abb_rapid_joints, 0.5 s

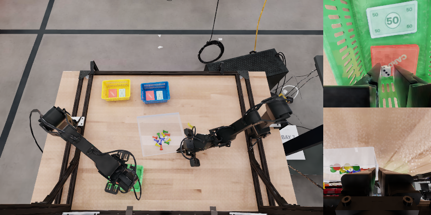R joints 16 102 31 31 5 8, -96 -73 32, -12 77 -63, -99 -13 2, 2. L joints -37 108 68 -50 0 -23, -202 201 37, 0 0 -100, -97 25 0, 9. Camera -315 5 1036, 41 1 -91, 1 -100 -1
T_ROB_R: MoveAbsJ [16.5,101.9,31.4,31.0,5.3,7.8], vmax, fine, tool0;
T_ROB_R: g_MoveTo 2.4;
T_ROB_L: MoveAbsJ [-37.4,108.4,68.5,-50.0,0.3,-23.4], vmax, fine, tool0;
T_ROB_L: g_MoveTo 9.4;

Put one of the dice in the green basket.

T_ROB_R: g_MoveTo 0.0;
T_ROB_L: MoveAbsJ [-37.4,109.0,67.6,-48.4,0.3,-23.4], vmax, fine, tool0;
T_ROB_L: g_MoveTo 24.4;
